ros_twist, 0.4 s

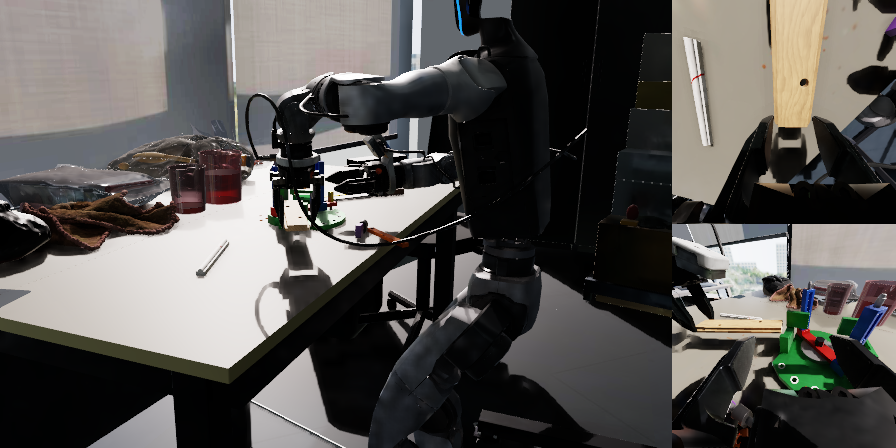R 279 30 82, 78 62 -9, 62 -78 0, 81. L 246 227 60, 6 -10 -99, -82 -57 1, 40. Camera -254 1065 312, 44 -86 -26, -89 -46 0

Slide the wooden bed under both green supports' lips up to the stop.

right_twist: {linear: {x: 0.000, y: 0.000, z: 0.000}, angular: {x: 0.00, y: 0.00, z: 0.00}}
right_gripper: {position: 0.082}
left_twist: {linear: {x: 0.008, y: -0.011, z: -0.010}, angular: {x: 0.01, y: 0.02, z: -0.01}}
left_gripper: {position: 0.000}
